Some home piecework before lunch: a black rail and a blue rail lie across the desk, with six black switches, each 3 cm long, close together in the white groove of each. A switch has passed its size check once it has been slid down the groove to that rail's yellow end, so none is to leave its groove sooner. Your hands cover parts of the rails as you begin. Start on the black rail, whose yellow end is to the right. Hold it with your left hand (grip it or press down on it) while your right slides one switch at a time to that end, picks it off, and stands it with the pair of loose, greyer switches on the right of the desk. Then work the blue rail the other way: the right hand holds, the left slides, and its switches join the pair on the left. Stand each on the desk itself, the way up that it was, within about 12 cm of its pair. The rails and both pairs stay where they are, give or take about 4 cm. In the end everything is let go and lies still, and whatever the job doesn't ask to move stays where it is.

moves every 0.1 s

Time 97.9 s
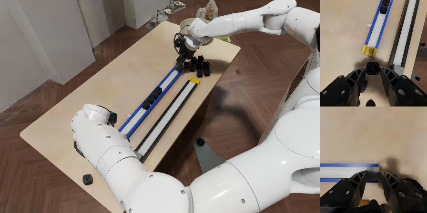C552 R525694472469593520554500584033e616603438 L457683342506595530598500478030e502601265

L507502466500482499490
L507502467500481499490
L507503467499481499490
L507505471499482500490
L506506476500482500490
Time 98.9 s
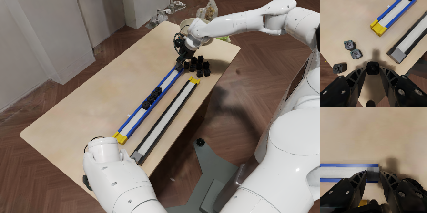C552 R525694472469593520554500584033e616603438 L459689322493595531598501521030e512598246

L503518499
L504515499
L503512499
L503510500
L502510500
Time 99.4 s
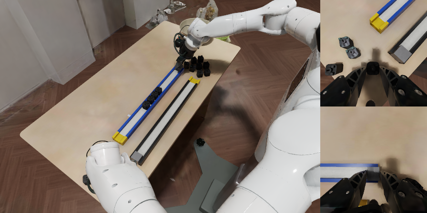C552 R525694472469593520554500584033e616603438 L459694321493595530598501521030e512600247

L502510500
L502511499
L503509500
L503506499
L503503500
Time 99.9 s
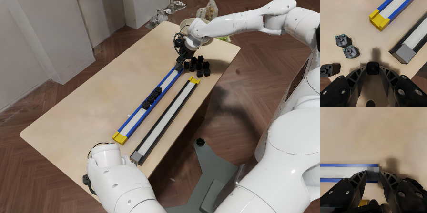C552 R525694472469593520554500584033e616603438 L460697321493595530598500521030e511601248

L502503500
L502503500
L502503500
L502502500
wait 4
L500499500500499500514
L500498500500499500513
